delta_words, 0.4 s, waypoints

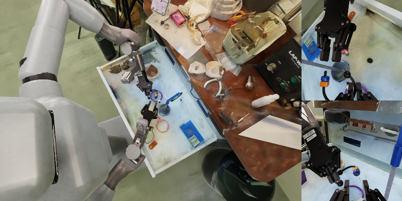R 10 796 183, 34 13 93, 94 0 -34, 24. L -18 824 248, 26 62 -74, -87 49 10, 5. Camera 924, 0 97 25, 100 0 0

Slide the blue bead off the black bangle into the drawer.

R right 15 down 3 away 34 tipaway 0 close 1 L right 0 tipaway 0 close 5
